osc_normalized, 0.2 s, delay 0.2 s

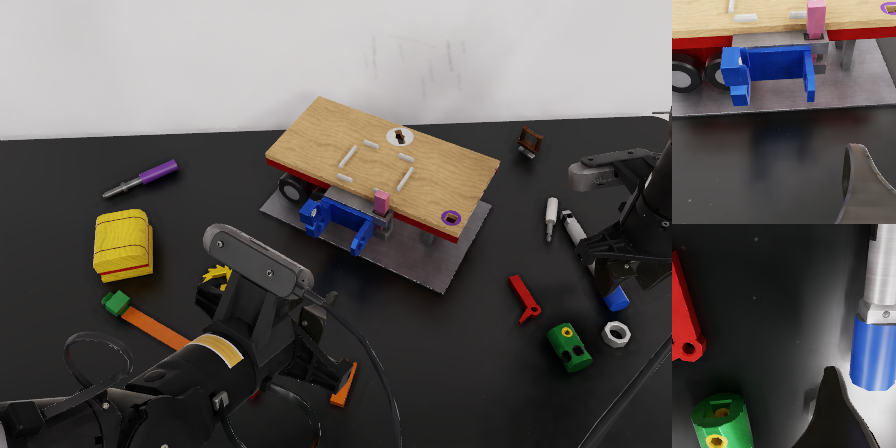R 342 -281 45, -4 0 -100, 18 -98 0, 41. L 279 50 126, 73 -47 -50, -56 -83 -3, 23. Camera 14 19 567, 62 2 -78, -1 -100 -3

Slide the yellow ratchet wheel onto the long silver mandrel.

[-0.001, -0.001, -0.040, 0.000, 0.000, 0.000, 0.17, 0.000, 0.000, 0.000, 0.000, 0.000, 0.000, 0.56]
